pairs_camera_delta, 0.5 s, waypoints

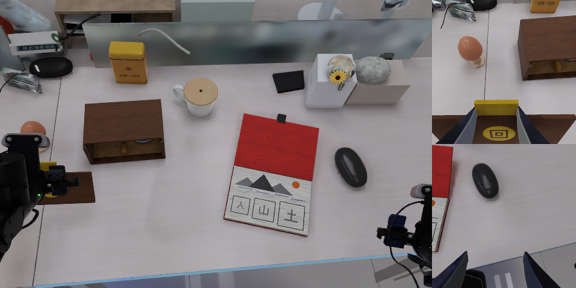R 382 159 743, 4 -17 98, 99 16 -2, 59. L -355 54 764, -12 -31 94, 99 -2 12, 44. Camera 865, 7 -50 -86

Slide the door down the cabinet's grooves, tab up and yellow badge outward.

R: position x=+0 y=+0 z=+0 grip=+1 | L: position x=+89 y=-48 z=-14 rotation rx=+26.3 ry=-1.6 rz=+0.6 grip=-44
